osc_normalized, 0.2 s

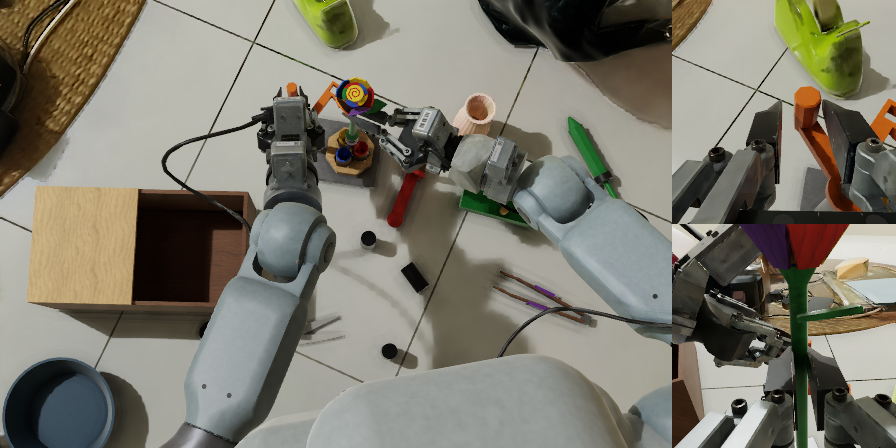R 466 -28 231, 57 81 -17, 82 -57 0, 9. L 528 49 173, 82 -9 -56, -12 -99 0, 26. Camera 115 53 1435, 16 -3 -99, -17 -99 0

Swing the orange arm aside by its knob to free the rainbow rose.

[0.000, 0.000, 0.000, 0.000, 0.000, 0.000, 1.00, 0.002, 0.001, 0.003, 0.003, -0.001, -0.004, -0.25]
